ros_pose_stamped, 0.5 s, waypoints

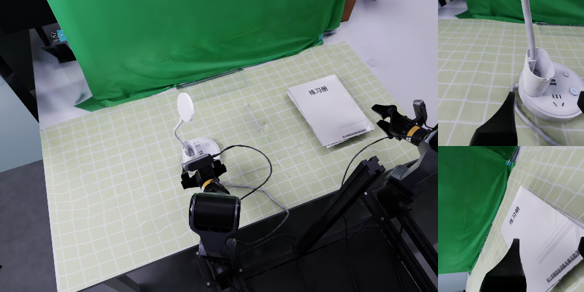R 242 -370 128, 90 13 -42, -33 -43 -84, 76. L 288 269 85, 87 8 -48, 10 -100 2, 79. Camera -208 366 1040, 49 -17 -86, -33 -94 0
right_pose: {position: {x: 0.2422, y: -0.3696, z: 0.1285}, orientation: {x: -0.731, y: 0.419, z: -0.426, w: 0.330}}
right_gripper: {position: 0.0764}
left_pose: {position: {x: 0.2877, y: 0.2691, z: 0.0847}, orientation: {x: -0.860, y: -0.045, z: -0.508, w: 0.018}}
left_gripper: {position: 0.0794}

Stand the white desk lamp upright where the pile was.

right_gripper: {position: 0.0765}
left_pose: {position: {x: 0.2792, y: 0.2728, z: 0.0880}, orientation: {x: -0.860, y: -0.040, z: -0.508, w: 0.027}}
left_gripper: {position: 0.0800}
